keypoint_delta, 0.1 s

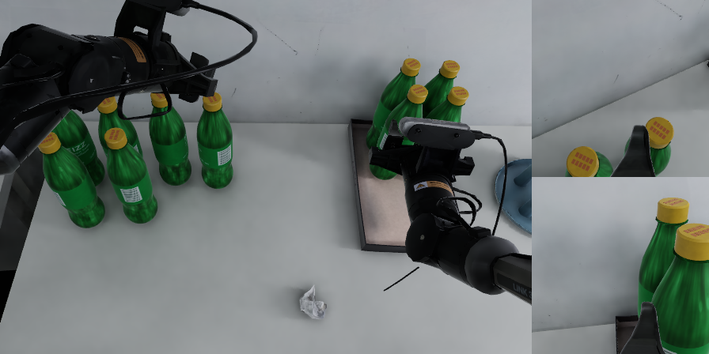R 251 517 443, 10 22 97, 99 1 -10, 55. L -81 400 438, 35 62 70, 90 -1 -44, 52. Camera 721, 4 83 56, 100 -5 0

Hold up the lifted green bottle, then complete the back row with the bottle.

R505501502510496501501495499 L501525501495519484487518487
